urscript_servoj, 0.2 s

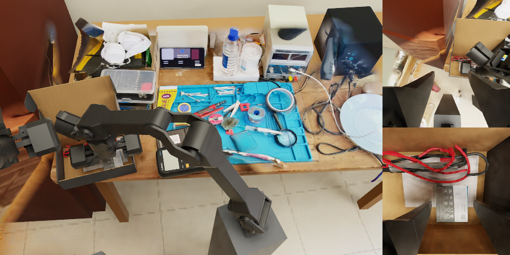R joints 48 121 94 -55 9 53, 304 75 31, 19 -1 -98, -9 -100 -1, 67. L joints -4 62 89 -80 -3 -3, 233 224 313, 61 1 -79, 1 -100 0, 55. Camera -179 10 859, 51 -19 -84, -36 -93 0
servoj([0.8452, 2.1204, 1.6322, -0.9635, 0.1502, 0.9278]) # right
rq_move(57) # right
servoj([-0.0678, 1.0821, 1.5615, -1.3896, -0.0497, -0.0607]) # left
rq_move(93) # left

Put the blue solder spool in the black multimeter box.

servoj([0.8447, 2.1051, 1.6667, -1.0142, 0.1504, 0.9250]) # right
rq_move(90) # left
